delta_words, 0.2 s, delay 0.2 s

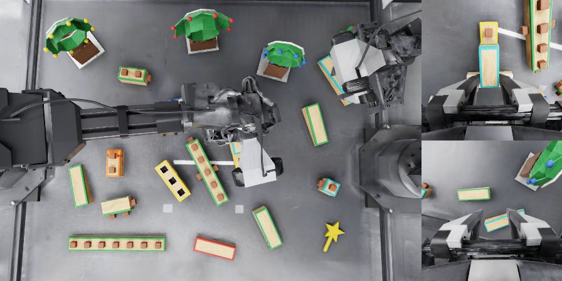R 259 570 165, -25 96 -7, -25 1 97, 40. L 62 648 81, -1 100 -1, -97 -1 -24, 31. Camera 712, 1 100 9, 100 -1 0

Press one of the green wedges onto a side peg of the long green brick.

R right 0 open 1 L left 2 down 1 near 1 tipleft 1 close 31
